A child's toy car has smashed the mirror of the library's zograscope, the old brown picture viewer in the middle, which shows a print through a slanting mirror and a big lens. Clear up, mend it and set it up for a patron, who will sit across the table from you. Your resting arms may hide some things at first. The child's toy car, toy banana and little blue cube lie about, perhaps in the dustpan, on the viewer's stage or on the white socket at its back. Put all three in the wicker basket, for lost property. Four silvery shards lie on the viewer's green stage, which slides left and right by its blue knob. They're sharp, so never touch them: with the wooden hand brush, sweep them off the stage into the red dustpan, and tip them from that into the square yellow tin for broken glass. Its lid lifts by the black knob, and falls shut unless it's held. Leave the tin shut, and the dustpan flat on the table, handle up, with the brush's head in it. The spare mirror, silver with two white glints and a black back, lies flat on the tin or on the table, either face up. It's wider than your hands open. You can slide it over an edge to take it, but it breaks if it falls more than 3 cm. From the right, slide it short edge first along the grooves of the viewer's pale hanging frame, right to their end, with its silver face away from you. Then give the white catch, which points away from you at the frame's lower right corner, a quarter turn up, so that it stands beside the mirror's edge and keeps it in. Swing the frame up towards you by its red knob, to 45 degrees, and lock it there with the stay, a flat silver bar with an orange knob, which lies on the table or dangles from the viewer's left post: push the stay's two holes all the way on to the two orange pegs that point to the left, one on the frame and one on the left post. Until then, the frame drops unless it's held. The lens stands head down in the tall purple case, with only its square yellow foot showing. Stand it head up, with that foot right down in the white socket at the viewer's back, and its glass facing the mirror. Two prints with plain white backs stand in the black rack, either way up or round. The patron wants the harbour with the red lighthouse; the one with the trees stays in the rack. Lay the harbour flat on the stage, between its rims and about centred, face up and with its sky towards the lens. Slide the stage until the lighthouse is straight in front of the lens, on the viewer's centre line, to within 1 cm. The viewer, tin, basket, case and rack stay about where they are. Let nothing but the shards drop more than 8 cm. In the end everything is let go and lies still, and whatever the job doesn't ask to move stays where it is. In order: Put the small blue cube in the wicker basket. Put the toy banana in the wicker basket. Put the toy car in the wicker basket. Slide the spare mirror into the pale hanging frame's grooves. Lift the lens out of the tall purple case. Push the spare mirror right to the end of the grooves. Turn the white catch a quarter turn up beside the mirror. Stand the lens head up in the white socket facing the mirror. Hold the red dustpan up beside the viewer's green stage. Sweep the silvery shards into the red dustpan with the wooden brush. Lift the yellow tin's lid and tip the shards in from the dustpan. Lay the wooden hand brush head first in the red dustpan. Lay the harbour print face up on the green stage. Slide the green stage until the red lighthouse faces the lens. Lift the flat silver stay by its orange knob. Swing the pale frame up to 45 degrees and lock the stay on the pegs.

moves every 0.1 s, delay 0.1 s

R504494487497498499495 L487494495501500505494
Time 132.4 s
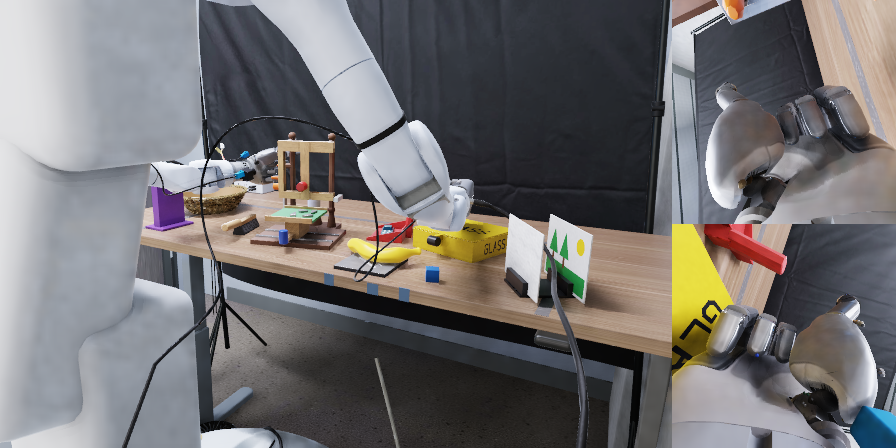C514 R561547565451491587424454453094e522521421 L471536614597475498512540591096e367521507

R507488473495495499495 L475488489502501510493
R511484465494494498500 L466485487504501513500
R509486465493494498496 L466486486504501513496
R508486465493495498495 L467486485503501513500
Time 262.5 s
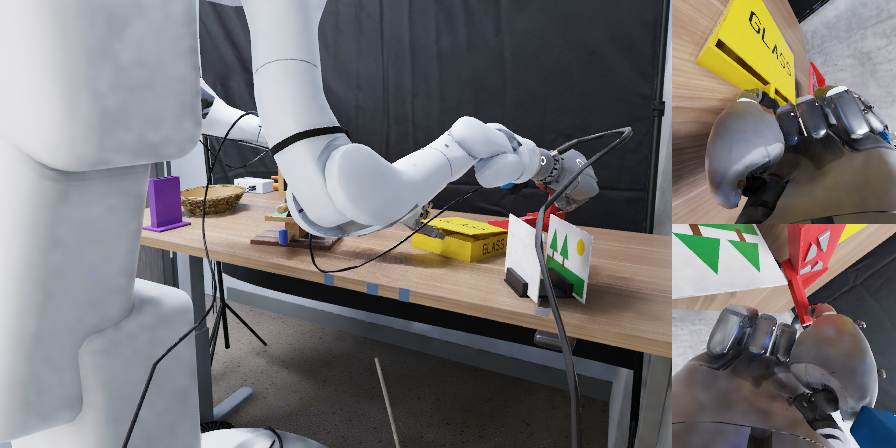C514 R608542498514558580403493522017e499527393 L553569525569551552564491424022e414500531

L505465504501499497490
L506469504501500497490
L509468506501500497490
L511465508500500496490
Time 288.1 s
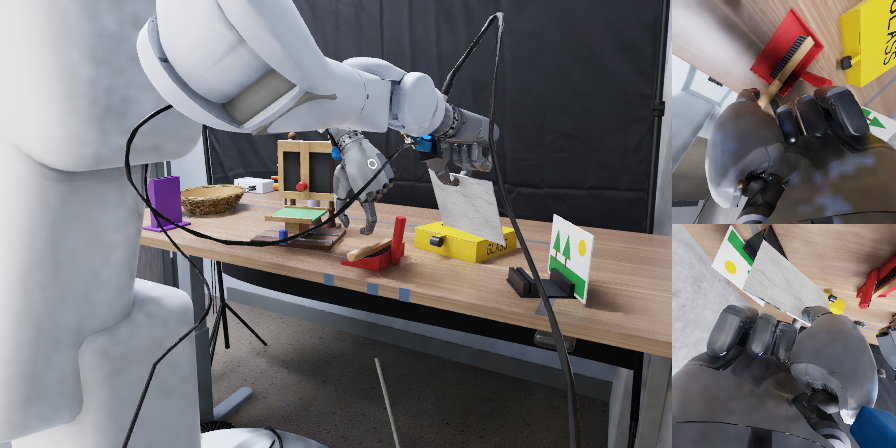C514 R552535473518590540413533463000e478490347 L507563501486595529584527453026e413489538

R459502509500490496500 L482476526491494505500
R469504506500493498500 L489482521495496503500
R470503508500492497500 L487482521495496503500
R466503511500490495500 L481479519492495504500
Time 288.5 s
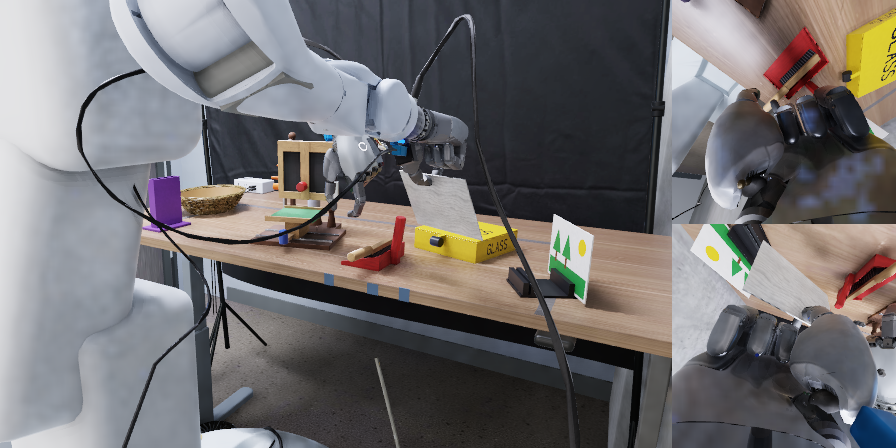C514 R540535476519589542420539454000e475485345 L501555506479596517585526454026e408485542

R460504512499489495500 L479476527492493504500
R470504508500493498500 L485483522495495502500
R472504509500492498500 L485483520494495502500
R470503511500490495500 L480479518492494504500
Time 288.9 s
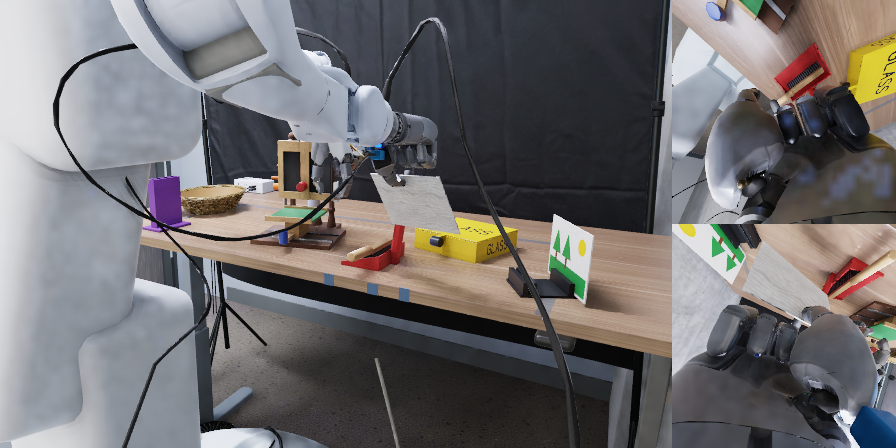C514 R529536479521588544429544445000e476483344 L494547513474597504587525457026e402481546

R466505512499489495500 L477476525492493504500
R474505508499492497500 L484483520495495503500
R476504509500492497500 L484483519495494503500
R473504511500490495500 L480479517492493504500
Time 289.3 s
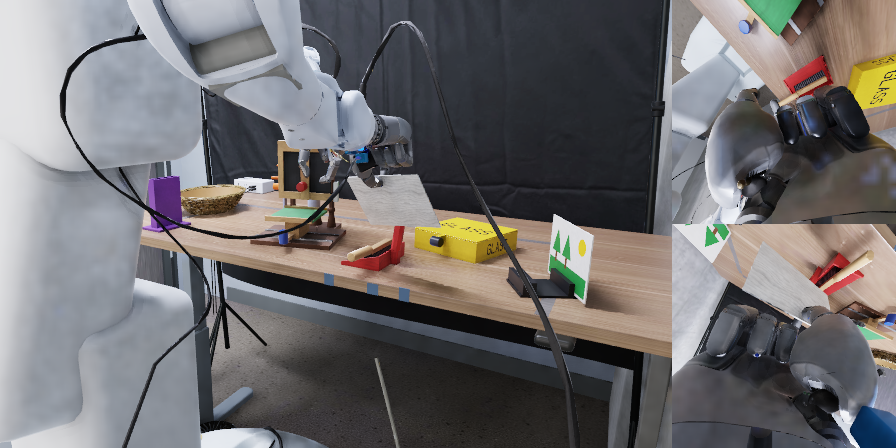C514 R519537483522586545440549436000e478482344 L486540519470595491589525461026e396477548

R469505512499488495500 L476477523492492504500
R479503509500492497500 L483486517495494503500
R480503509500492496500 L483486516495494503500
R476504511500489494500 L480481516492492503500
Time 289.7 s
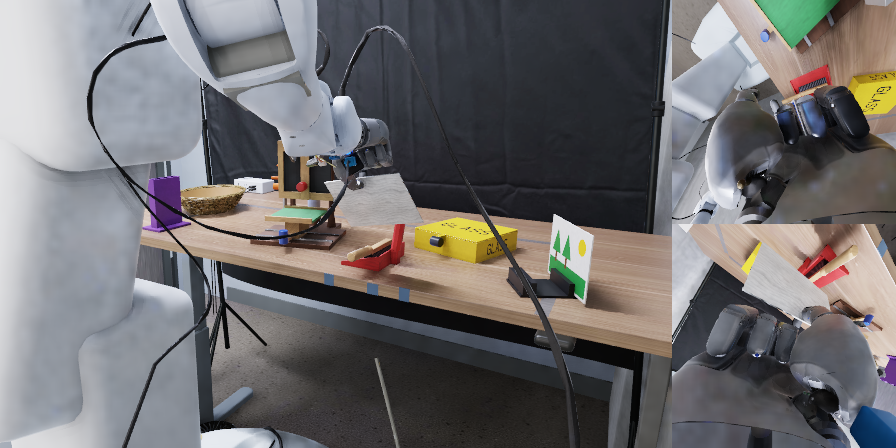C514 R510539486522585547452552429000e482483344 L479532524467592478591525467026e389473550

R472504512499488494500 L477478522492491503500
R470504514499486493500 L485488515496494502500e487483504
R466505516499483492500 L494497507e496485503
R466505516499481491500 L498500502
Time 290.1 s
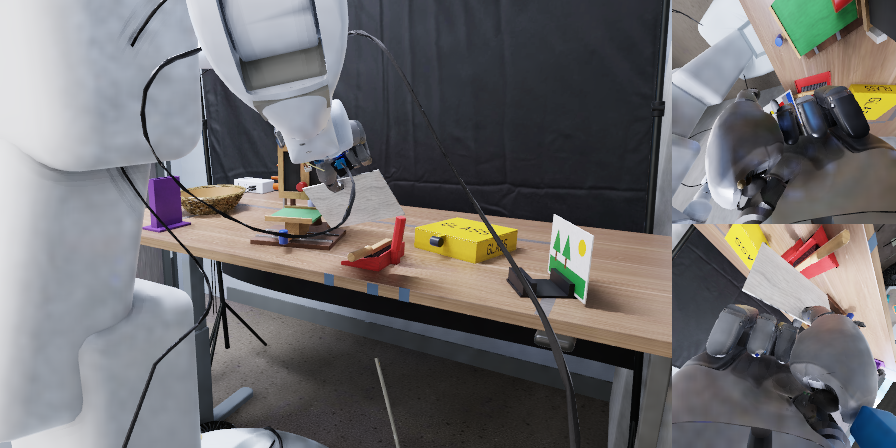C514 R499540491523584550471555421000e488485346 L473526530467588467593525473026e383470551

R468505515499482490500e523513511
R471504514499482490500e524513513
R472504514499482491500
R475503514499482490500
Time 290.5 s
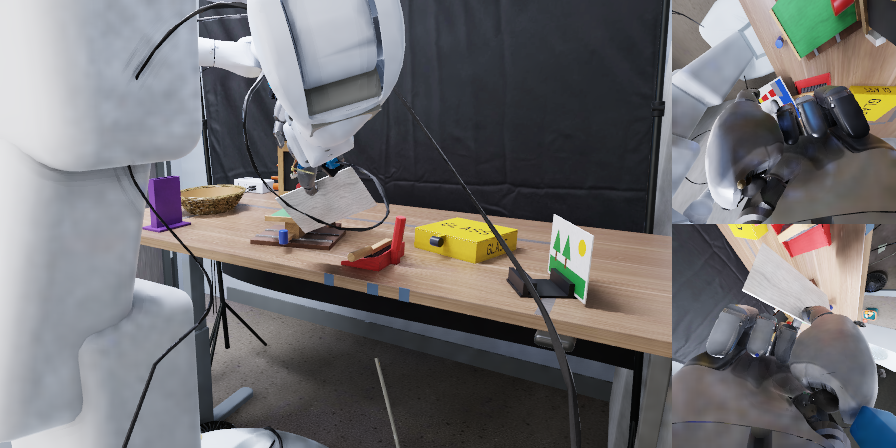C514 R486543496521582554500555416000e498490350 L473526530466588468593525473026e383468551

R477502513500482490500 Le502492502
R477502512500481490500 Le502491502
R478502512499481490500
R479501512499482490500
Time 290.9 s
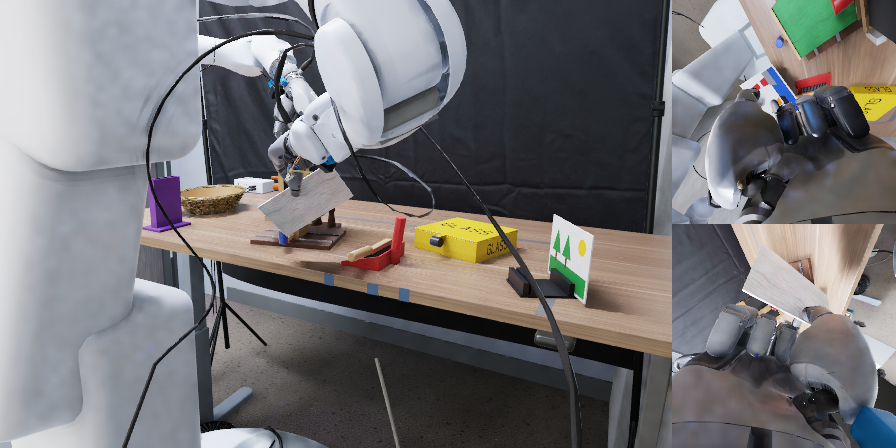C514 R477544500518580557529552419000e511493358 L473526530466589468593525473026e383466551

R481500512500482490500
R481500510500481491500
R483500510500481490500
R484499510500482490500
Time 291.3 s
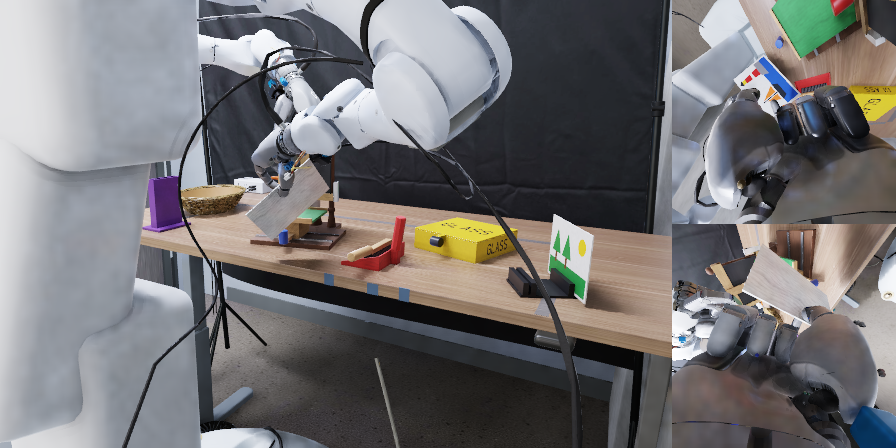C514 R469546503513579560555545429000e523496370 L473526530466589468593525473026e383466552

R485498510500483491500
R491498508500489494500
R493498507500490495500
R490499504500488495500
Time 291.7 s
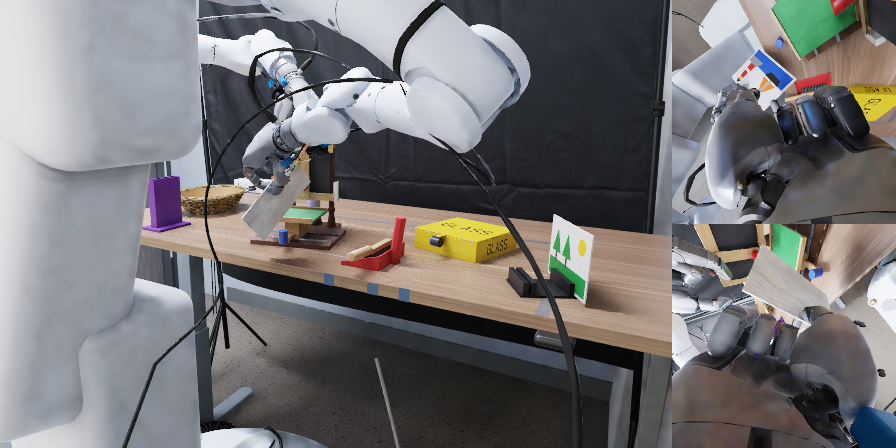C514 R464546506510578562572537441000e532499382 L473526530466589468593525473026e383465552

R491498504500488494500
R494498504500493497500 Le502495501
R495498504500493497500 Le502494501
R493499503500492496500
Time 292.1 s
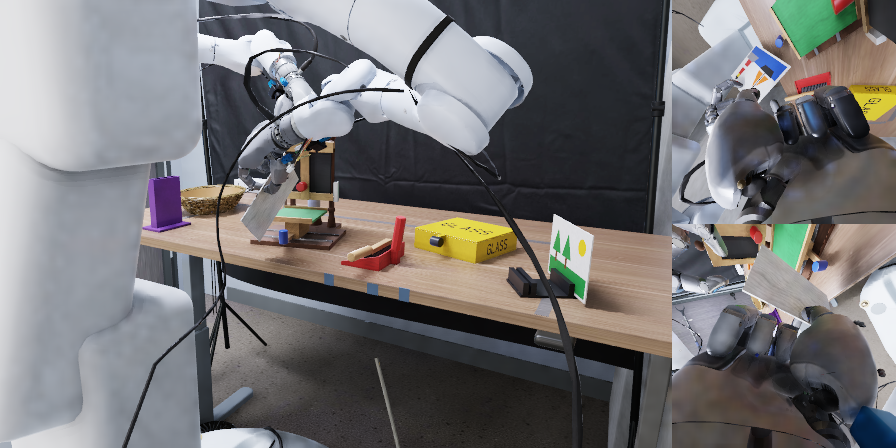C514 R461546507507578562581532451000e536500391 L473526530467588468593525473026e383465552

R491498504500490496500
R491498504500491497500
R494497503500494498500
R496497501
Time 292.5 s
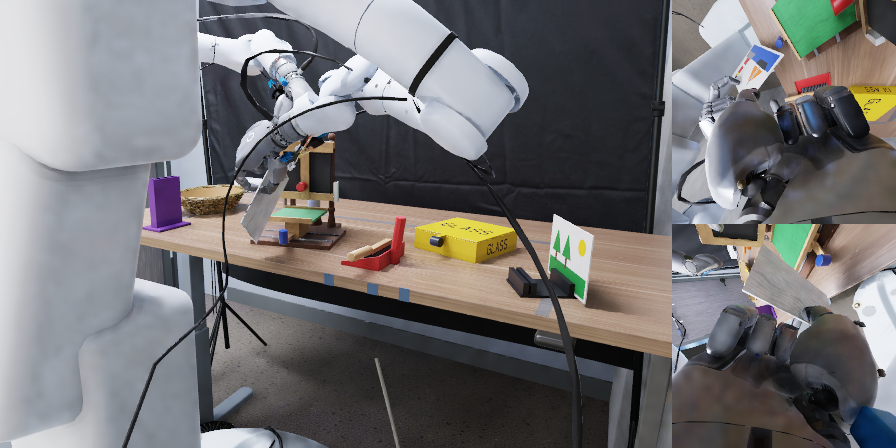C514 R459546507505578563588527460000e538502398 L473526530466589468593525473026e383464552

R498498500
R498500499
R498500499
R498500499
R498500500
hold
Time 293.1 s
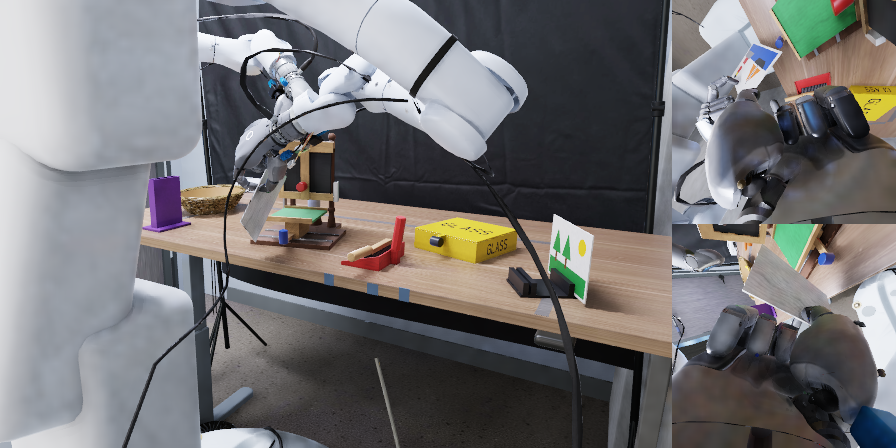C514 R459546508504578563589526462000e538503399 L473526530466589468593525473026e383464552

hold
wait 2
L493509498500497500500
L488517496501495500500
L487518495501495501500
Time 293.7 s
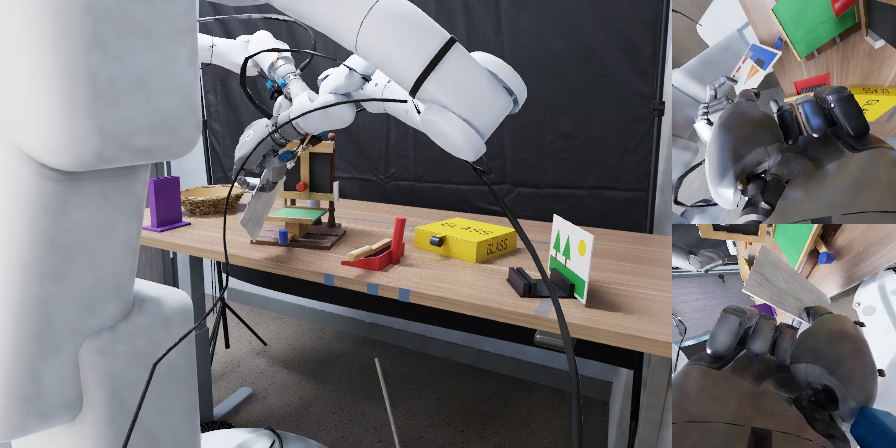C514 R459546508504578563589527462000e538503399 L471528530468589467594525476026e381464551

L491514493
L494512494
L495511495
L497507497500499500500
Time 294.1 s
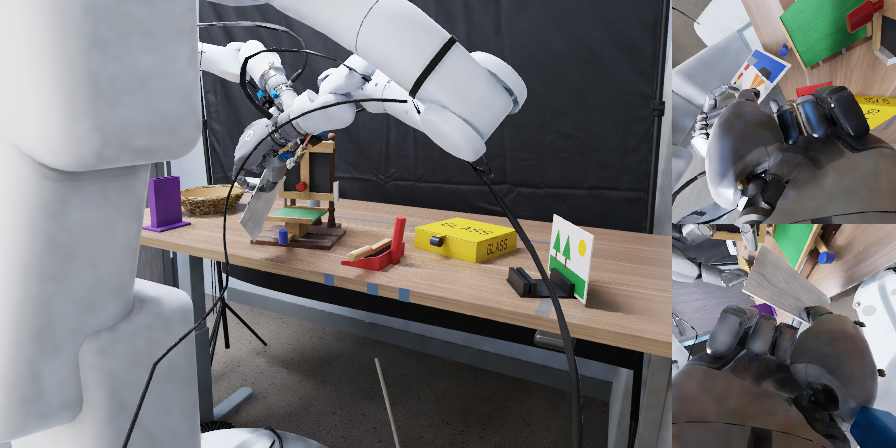C514 R458546508504578563589527462000e538503399 L468533528468589467594526479026e375466550

L497506497
L497507497
L497508496
L498507496
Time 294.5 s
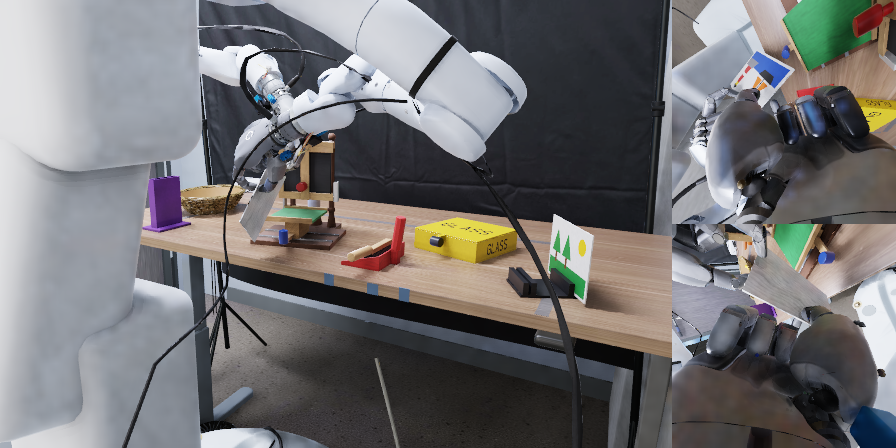C514 R458546508504578563589527462000e538503399 L467536527469589467594526480026e374468550

L498507496
L499505497
L499503498500500500472
L500501499500500500472
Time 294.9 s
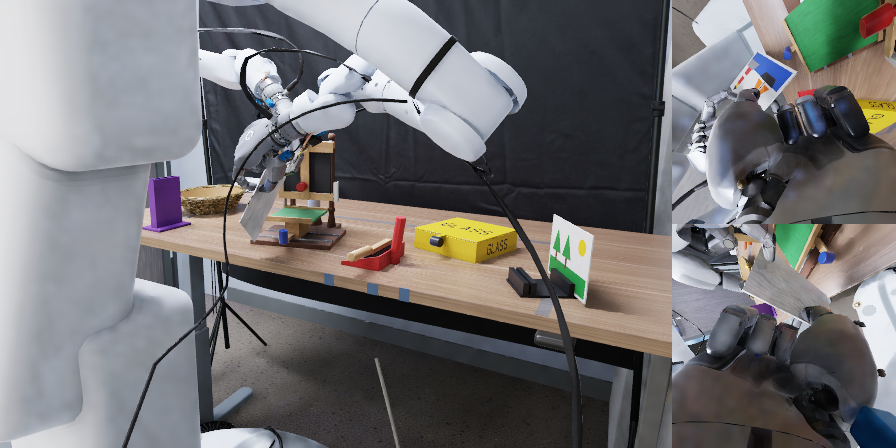C514 R458546508504578563589527462000e538503400 L466538526469589467594526480016e373469549

L500501500500500500495
hold
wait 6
R500500500500500500530
R500500500500500500530
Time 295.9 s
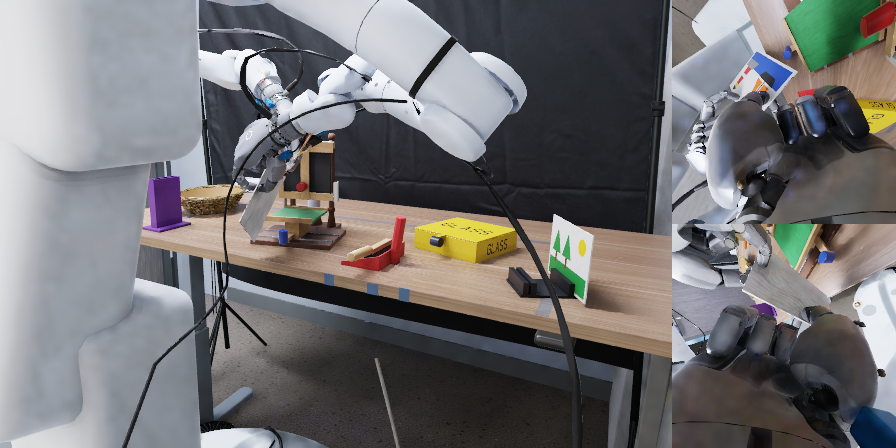C514 R458546508503578563589527462004e538503400 L466538526469589467594526480000e373469549

R500500500500500500520
hold
hold
hold
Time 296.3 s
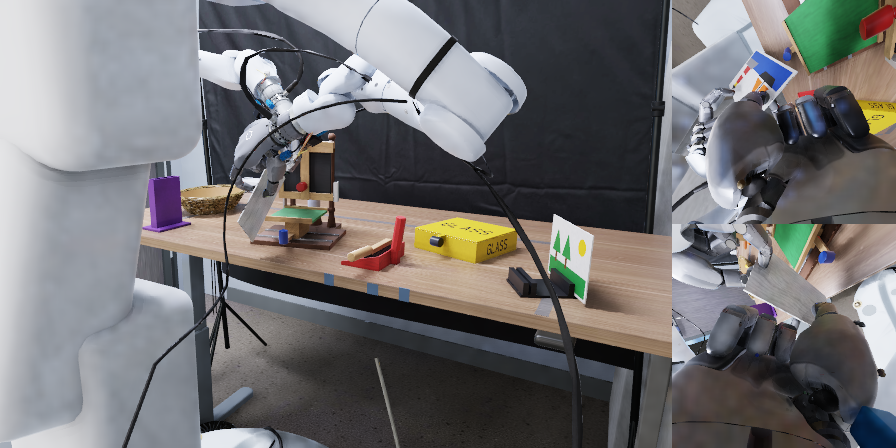C514 R458546508503578563589527462027e538502399 L466538526468589467594526480000e373469549

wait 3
R500490492
R499481485
R508480480501498498500 L491505502494496505500
R517483478501495497500 L481511504489493511500
R528496485501495495506 L476514505490491512500
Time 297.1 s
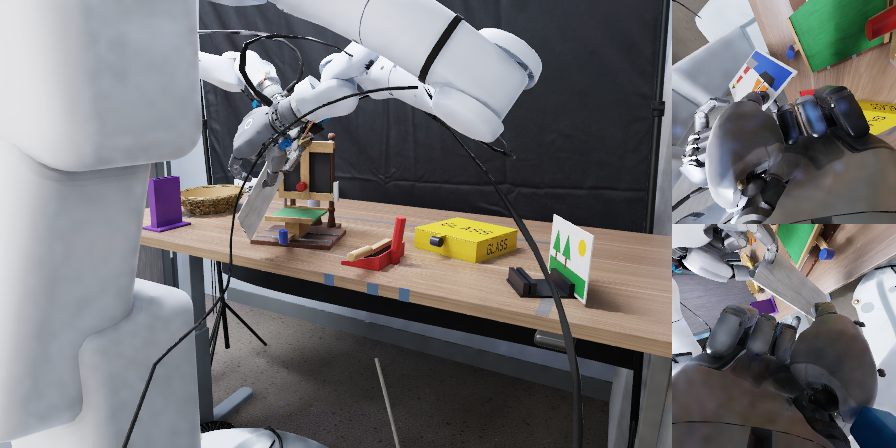C514 R460539502502578563590526464027e541496395 L465538526467586461594528481000e373469549

R534506493502496494506 L477511501492490510500
R535512496501497495500e494494483 L479506500494490508500
R533515500501498495500e491505488 L481506500494490508500
R531517506502499495500 L483505501493490507500
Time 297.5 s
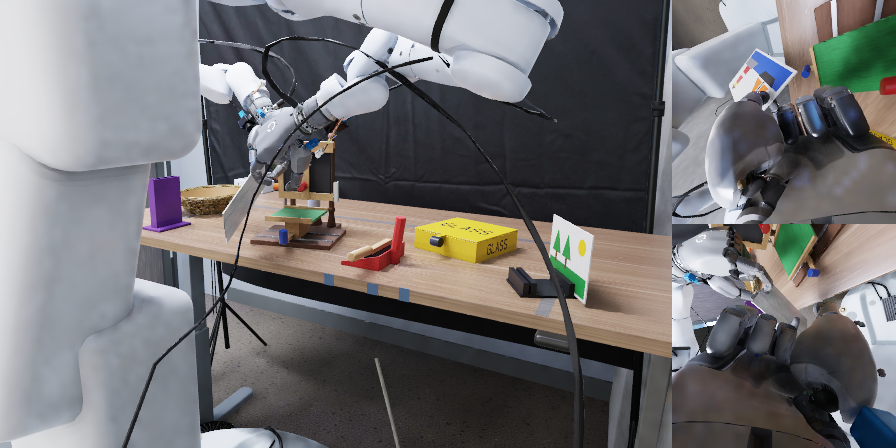C514 R472541499504576565594520471032e542487389 L457541527463576447592538490000e368470548

R528517507502499495500 L484506502494490507500
R525519510503499494506 L485507503494489507500
R523522514504499493506e497511504 L487507504494489507500
R520521514503499493500e497514506 L488507504494489506500
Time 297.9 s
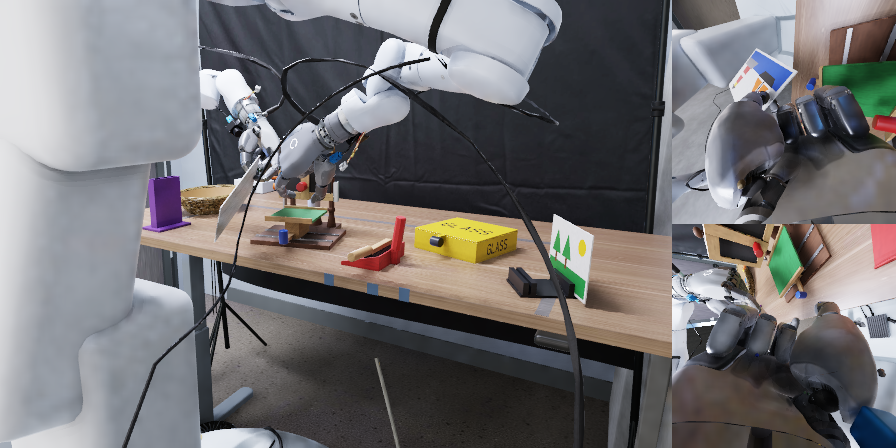C514 R484549503509572569596513473036e542488388 L452543528465567435589545499000e363470546

R519520516504500492500 L489507504494488506500
R521520517506500489500 L489507505493487507500
R515516513505500492500 L491506504494490506500
R505508505502500497500 L491508505494488507500
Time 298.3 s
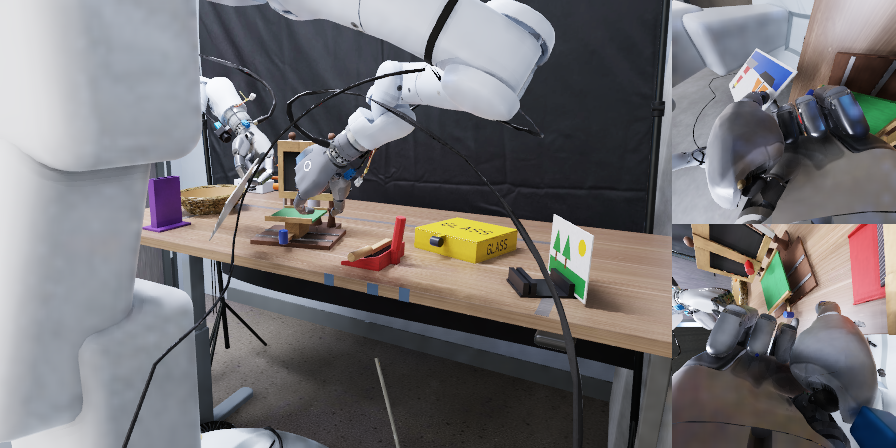C514 R492557509518565573597502474037e541491390 L449544530472559424585552509000e358470543

R501502501 L491509507492485508500
Re496507499 L490510508491483509500
Re496508499 L491510507491483509500
L492510507491484508500
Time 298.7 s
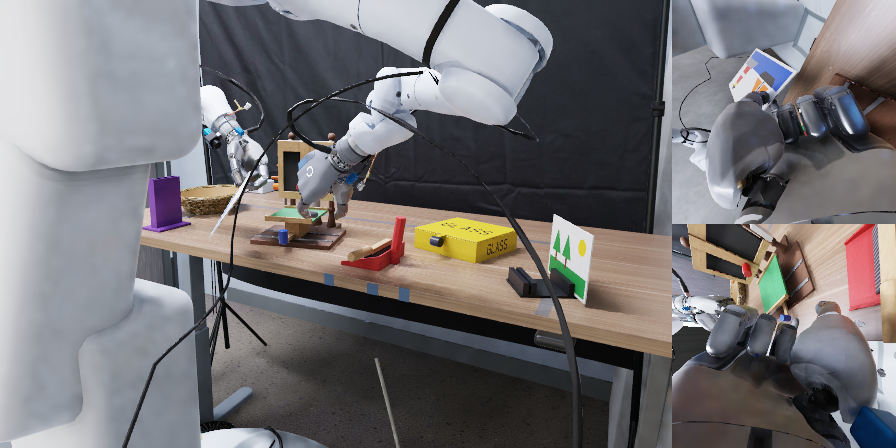C514 R494558510520564574597500474037e540492390 L446547533484547413576562520000e353470541

L493509507491484508500
L495510507491483508500
L495510507491483508500
L496510506491484508500
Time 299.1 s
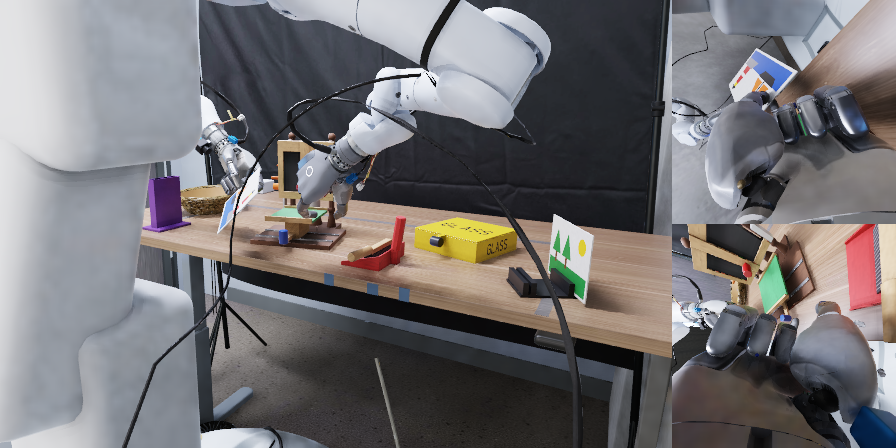C514 R493558510520564574597500474037e540493390 L445550536501535406563572528000e349469539

L496510506491484509500
L498509506490484508500
L498509506490484508500
L499509506491483508500
